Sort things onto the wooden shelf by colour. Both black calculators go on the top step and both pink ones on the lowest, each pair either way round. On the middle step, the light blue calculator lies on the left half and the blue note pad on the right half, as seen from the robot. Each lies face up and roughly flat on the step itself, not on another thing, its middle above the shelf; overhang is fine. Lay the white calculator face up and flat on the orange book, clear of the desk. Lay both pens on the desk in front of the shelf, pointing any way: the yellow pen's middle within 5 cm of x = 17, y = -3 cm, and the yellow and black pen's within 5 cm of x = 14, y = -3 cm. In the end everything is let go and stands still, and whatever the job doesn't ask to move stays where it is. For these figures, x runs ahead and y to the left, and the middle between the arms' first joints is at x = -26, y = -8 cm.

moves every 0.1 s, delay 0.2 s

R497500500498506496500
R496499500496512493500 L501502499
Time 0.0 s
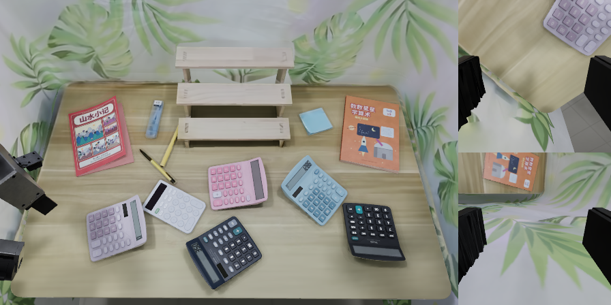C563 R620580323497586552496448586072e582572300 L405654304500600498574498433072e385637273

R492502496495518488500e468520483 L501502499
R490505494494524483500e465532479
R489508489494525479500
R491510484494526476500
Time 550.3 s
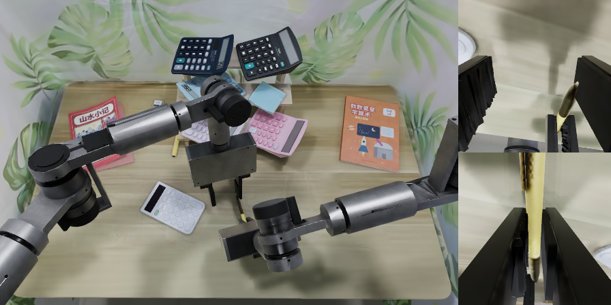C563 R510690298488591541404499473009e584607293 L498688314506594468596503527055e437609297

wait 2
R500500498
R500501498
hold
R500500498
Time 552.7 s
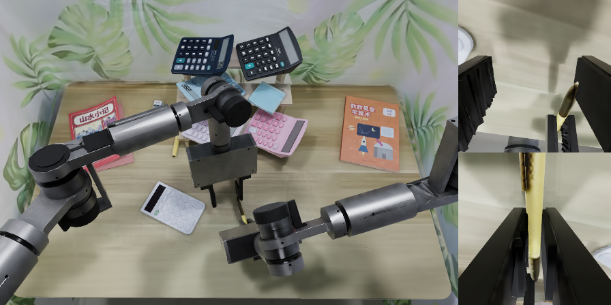C563 R511690298488590541404499474009e584607293 L499688313506594467596503526055e437609297

R500500498
R501500497
R501501498
R500501498
R500501498
R501501498 L499500502
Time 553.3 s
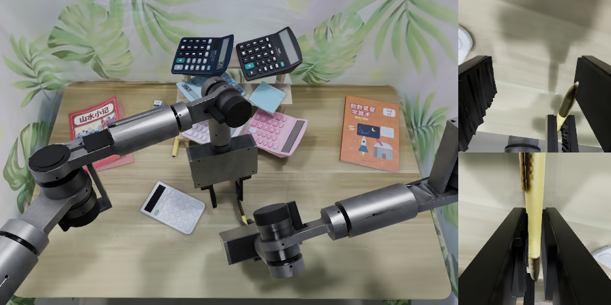C563 R511690297487590542404499474009e584607293 L499688312506594467596503526055e437609297

R501501497 L499500502
R501501497
R500501498
R500501498
R501500497
R501500497
R500501497
R500501498
R501501498
R501501497
R500501497
R500501498
R501501497
R501501497
R500501497
R501501497
R501501498
R500501497
R500501497
R501501498 L499500502
R501501497 L499500502
R501501497
R501501497
R500501497 L499500502
R500501497 L499500502
R501501497 L499500502
R501501497 L499500502
R500501497 L499500502
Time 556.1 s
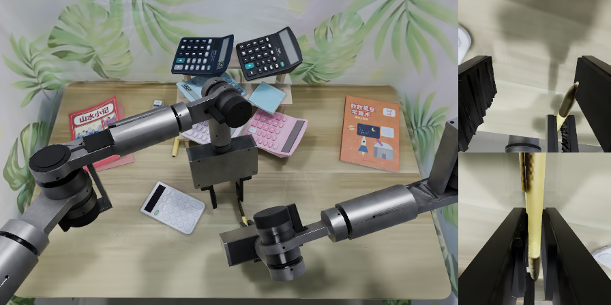C563 R511690297487590542403499474009e584607293 L499688312507594466597503526055e437609297

R501501497 L499500502
R501501497 L499500502
R500501497 L499500502
R500501497 L499500502
R501501497 L499500502
R501501497 L499500502
R501501497 L499500502
R501501497 L499500503
R500501498 L499500503
R500501497 L499500502
R501501497 L499500502
R501501497 L499500502
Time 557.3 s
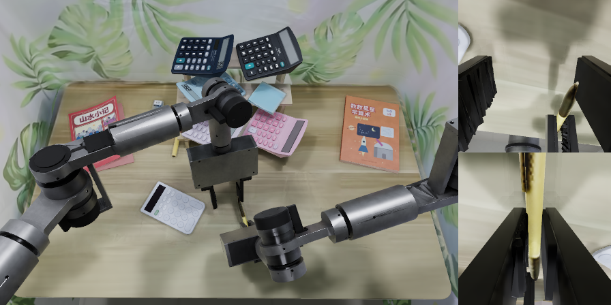C563 R511690296487590542403499474009e584607293 L499688312507594466597502526055e437609297

R501501497 L499500503
R500501497 L499500503
R500501497 L499499502
R501501497 L498500502
R501501497 L499500503
R500501497 L499500502
R500501497 L499500502
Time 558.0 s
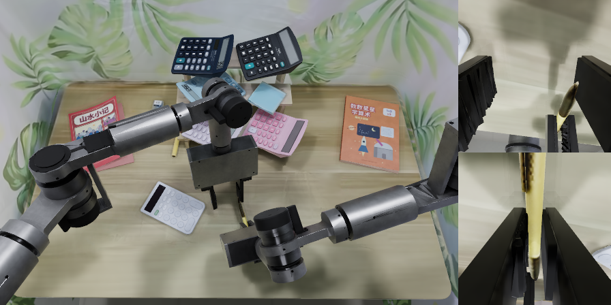C563 R511690296487590542403499474009e584607293 L499688312507594466597503526055e437609297

R501501497 L499500503
R501501496 L499500503
R501501496 L499500502
R500501497 L499500502
R500501497 L499500503
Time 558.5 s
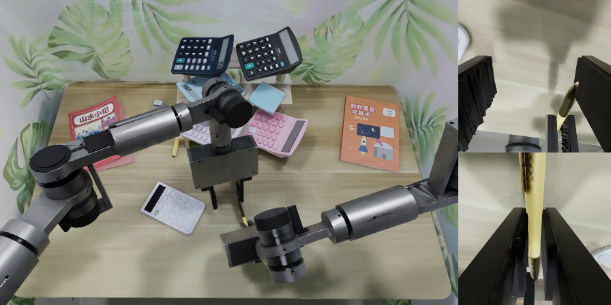C563 R511690296487590542403499474009e584607293 L499688312507594466597502526055e437609297

R501501497 L499500503
R501501497 L499499502
R500501497 L499500502
R500501497 L498500503
R501501497 L498500503
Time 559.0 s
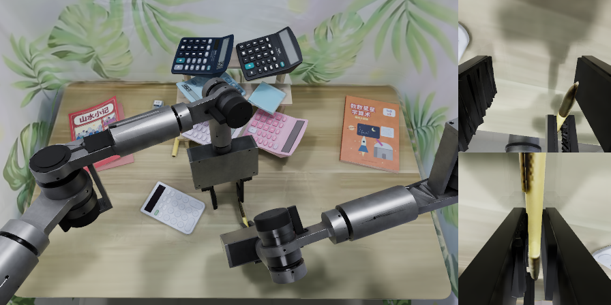C563 R511690296487590542403499474009e584607293 L499688312507594466597502526055e437609297

R501501497 L499500502
R501501496 L499500503
R500501496 L499500503
R500501497 L499500502
R501501497 L499500503
R501501497 L498500503
R501501497 L499500503
R500501497 L499500503
R500502497 L498500502
R501501496 L499500502
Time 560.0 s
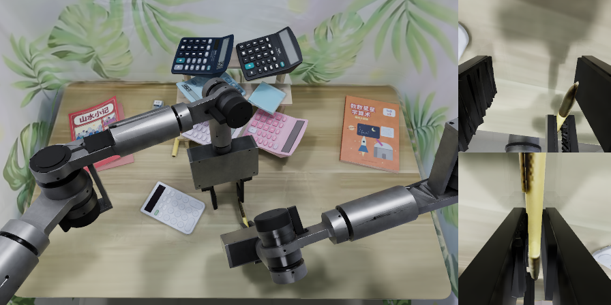C563 R511690296487590542403499474009e584607293 L499688312507594466597502525055e437609297

R501501496 L499500503
R501501497 L499499503
R500501497 L498500503
R500501497 L498500503
R501501497 L499500503
R501501497 L499500503
R501501497 L499499503
R501501496 L499500503
R501501496 L499500503
R501502497 L498500503
R500501497 L498500503
R500501497 L499500503
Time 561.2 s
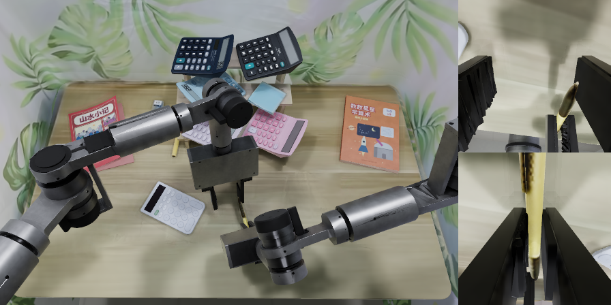C563 R511690296487590542403499474009e584607293 L499688311507594466597502525055e437609297

R501502497 L499500503
R501501496 L498500503
R501501496 L499500503
R500501497 L499500502
R500501497 L498499503
R501501497 L498500503
R501501497 L499500503
R501501497 L499499503
R501501497 L499500503
R500501497 L499500503
R500501497 L499500503
R501501497 L498500503
R501501496 L499500503
R500501496 L499500503
R500501497 L498500503
R501501497 L499500503
R501501497 L499500503
R501501497 L499499503
R501501497 L499499503
R500501496 L498500503
R500501497 L498500502
R501501497 L499500502
R501501497 L499500503
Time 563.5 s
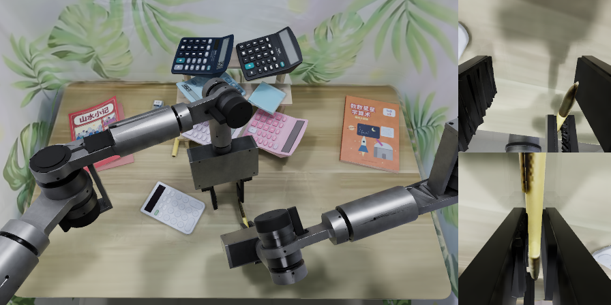C563 R511690296487590542403499474009e584607293 L499688311507594466597502526055e437609297

R501502497 L499500503
R500502496 L499500503
R500501497 L498500503
R501501497 L498500503
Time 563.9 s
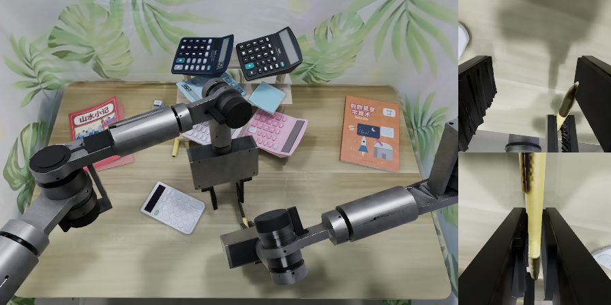C563 R511690296487590542403499474009e584607293 L499688311507594466597502526055e437609297

R501501497 L499500503
R501501497 L499500503
R501501497 L499499503
R500501497 L499500503
R500501496 L499500503
R501501496 L498500503
R501501497 L498500503
R501501497 L499499502
R501501497 L499500503
R500501497 L499500503
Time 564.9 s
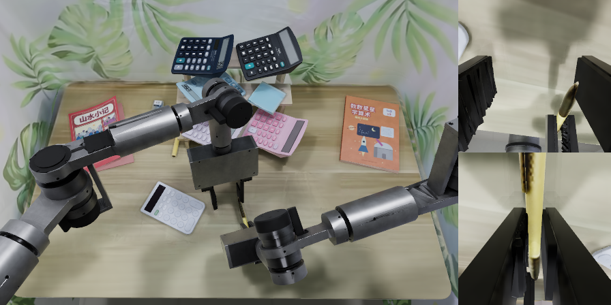C563 R511690296487590542403499474009e584607293 L499688311507594466597502525055e437609297

R500501497 L499500503
R501501497 L498500503
R501502497 L498500503
R501501496 L499500503
R501501497 L499500503
R500501497 L499500503
R500501496 L498500503
R501501496 L499500502
R501501497 L499500502
R500501497 L498500503
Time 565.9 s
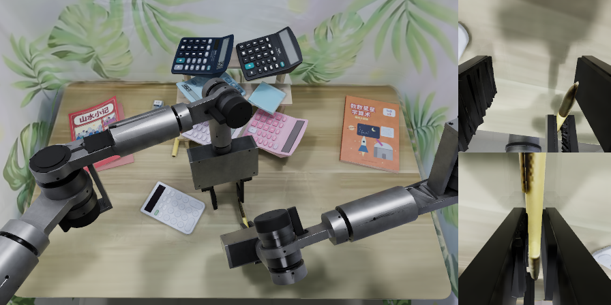C563 R511690296487590542403499474009e584607293 L499688311507594466597502525055e437609297

R500501497 L498500503
R501501497 L499500503
R501501497 L499499503
R501501497 L499499503
R500501497 L499500503
R500501497 L499500503
R501501497 L498500503
R501501497 L498500503
R501501497 L499500503
R501501497 L499500503
R500501497 L499500503
R500502496 L499500503
R501502496 L498500503
R501501497 L498500503
R501501497 L499500503
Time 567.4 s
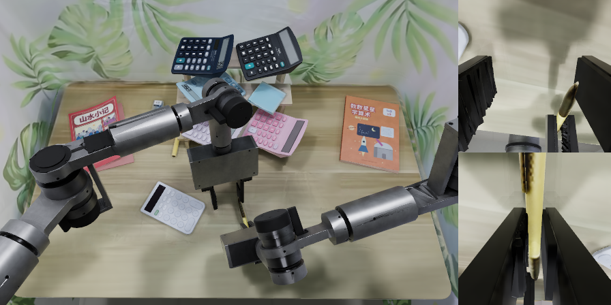C563 R511690296487590542403499474009e584607293 L499688312507594466597502525055e437609297

R501501497 L499500503
R500501497 L499500503
R500501496 L499500503
R501501496 L498500502
R501501497 L498499502
R500501497 L499499503
R500501497 L499500503
R501501497 L499500503
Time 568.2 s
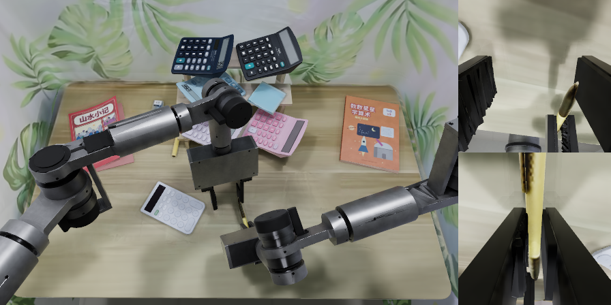C563 R511690296487590542403499474009e584607293 L499688311507594466597502526055e437609297

R501501497 L499500503
R501501497 L499500503
R501501497 L499500503
R500501497 L498500503
R500501496 L498500503
R501501496 L499500503
R501501497 L499499503
R500501497 L498500503
R500501497 L499500503
R501501497 L499500503
R501501497 L498500503
R500501497 L499500503
R500501497 L499500503
R501501496 L498500503
R501501497 L498500503
R500501497 L499500502
R501502496 L499500502
R501502496 L499500503
R500501497 L499500503
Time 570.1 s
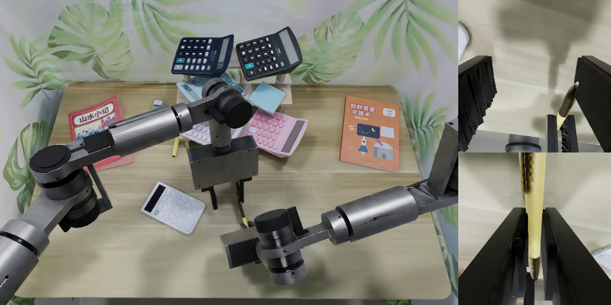C563 R511690296487590542403499474009e584607293 L499688311507594466597502526055e437609297

R501501497 L498500503
R501501497 L498499503
R500501497 L499500503
R500501497 L499500503
R501501497 L499500503
R501501497 L499500503
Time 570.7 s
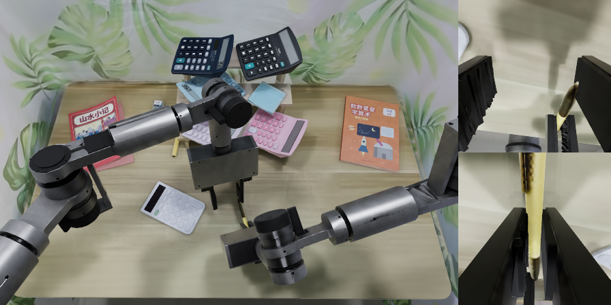C563 R511690296487590542403499474009e584607293 L499688311507594466597502526055e437609297

R501501496 L499499503
R501501496 L499500503
R500501497 L498500503
R500501497 L498500503
R501501497 L499500503
R501501497 L499500503
R500501497 L499500503
R501501497 L499500502
R501501496 L498500502
R500501496 L498500503
R500501497 L499500503
R501501497 L499500503
R501501497 L499500503
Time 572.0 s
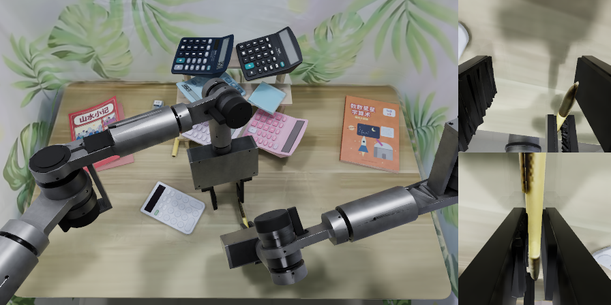C563 R511690296487590542403499474009e584607293 L499688311507594466597502526055e437609297

R500501497 L499499503
R500501497 L498500503
R501501497 L498500503
R501501497 L499500503
R501501497 L499500503
R501501496499498499492 L499500503
R501501497 L499500503
R501501497 L498500503
R501501496 L498500503
R501501497 L499500503
R501501497 L499500503
R502502496499498500492 L498500503
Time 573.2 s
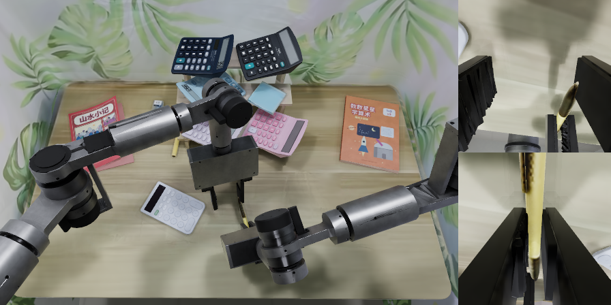C563 R511690296487590542404499474009e584607293 L500688311507594466597503526055e437609297

R502501497 L498500503
R502501497 L499500503
R501502496 L499500503
R501501497 L498500503
R501501497 L498500503
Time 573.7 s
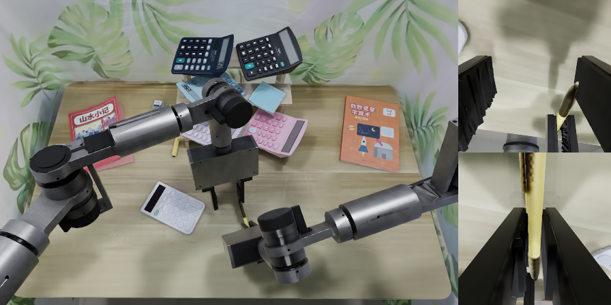C563 R512690296486590542404498472009e585607293 L500688311507594466596503527055e437609297

R502501496 L498500503
R502501497 L499500503
R501502496 L499500503
R501501496 L498500503
R502501497 L498500503
R502502497 L499500503
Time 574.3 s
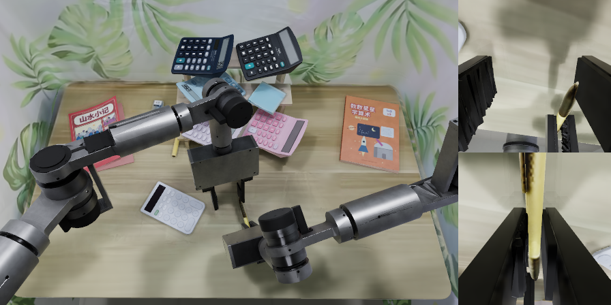C563 R512690296486590542404498472009e585607293 L500688311507594466596502527055e437609297

R501501497 L498500503
R501501496 L498500503
R502502496 L498500503
R502502497 L498500503
R501501497 L499500504
R501501497 L499500504
R502502496 L498500503
R502501496 L498500503
R502501497 L498500503
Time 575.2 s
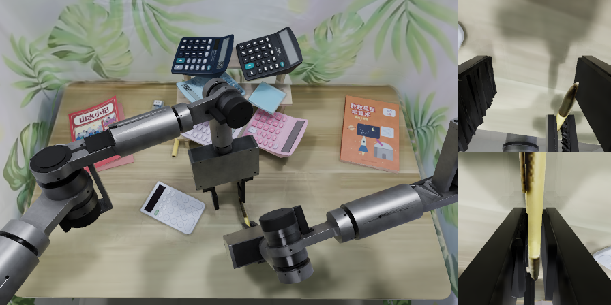C563 R512690296486590542404498472009e586607294 L500688311508594466596502527055e437609297

R502502497 L498500503
R501501497 L498500504
R501501496 L498500504
R502502496 L498500503
R502501497 L498500503
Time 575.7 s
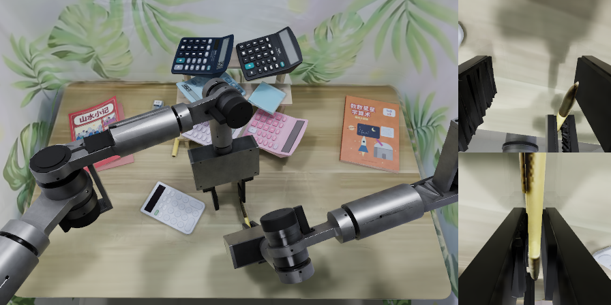C563 R512690296486590542404498472009e586607294 L500688311508594466596502527055e437609297

R502501497 L498500503
R502502497 L498500503
R501502496 L498500504
R501501496 L498500504
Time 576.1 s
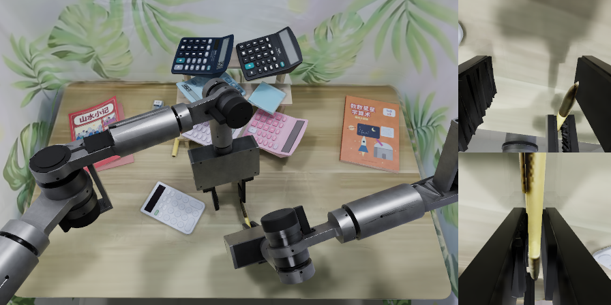C563 R513690296486590542404498472009e586607294 L500688311508594466596502527055e437609297

R502501497 L498500503
R502502497 L498500503
R502502496 L498500504
R502502496 L498500503
R502501497 L498500503
R502501497 L498500504
R502502496 L498500504
R502502496 L498500503
R502502497 L498500503
R502501497 L498500504
R502501496 L498500504
R502502496 L498500503
R502502497 L498500503
R502502497 L498500504
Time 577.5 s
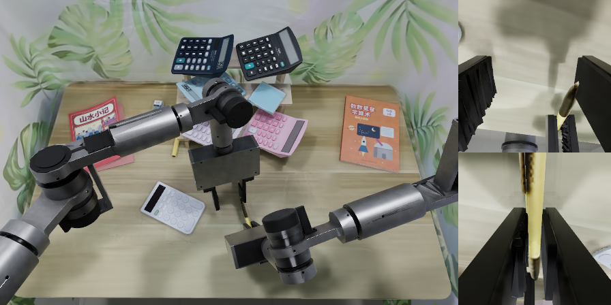C563 R513690296485590542404497472009e586607294 L501688311508593465596502527056e437609297

R501502496 L498500504
R502501496 L498500503
R502501496 L498500503
R502502496 L498500504
R502502497 L498500504
R502502497 L498500503
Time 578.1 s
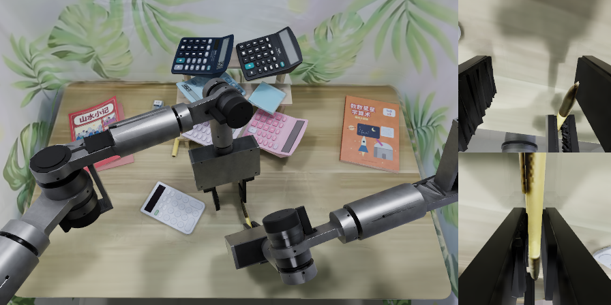C563 R513690296485590542404497472009e586607294 L501688311508593465596502527056e437609297

R502502496 L498500503
R502502496 L497500504
R502501497 L498500504
R502501497 L498500503
R502502496 L498500503
R502502496 L498500504
R502502497 L497500504
R502502497 L497500503
R502502496 L498500504
R503502496 L498500504
